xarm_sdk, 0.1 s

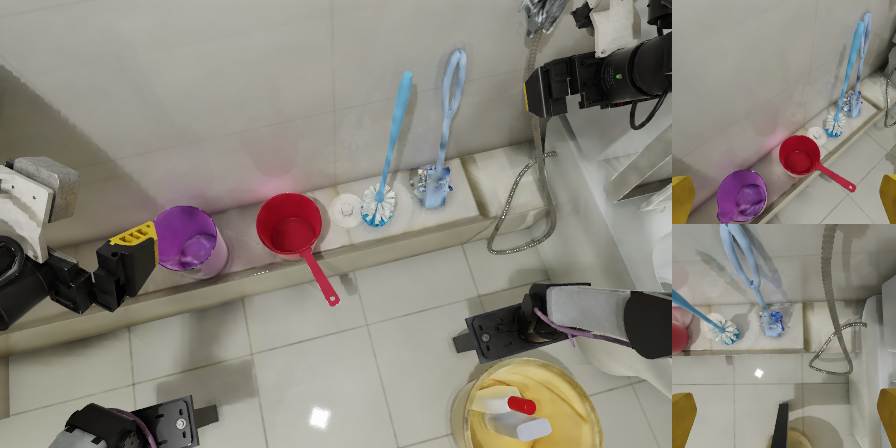R 273 -394 554, 46 1 -89, -2 -100 -2, 94. L 213 185 645, 64 -55 -53, -65 -76 1, 94. Camera 4 2 1078, 30 -8 -95, -26 -97 0
right.set_servo_cartesian([273.5, -394.1, 553.6, -178.7, -27.2, -1.8])
right.set_gripper_position(850)
left.set_servo_cartesian([213.3, 184.6, 644.7, 178.7, -58.0, -39.4])
left.set_gripper_position(850)

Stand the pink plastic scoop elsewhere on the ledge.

left.set_servo_cartesian([215.5, 178.8, 627.8, 179.6, -58.9, -36.1])
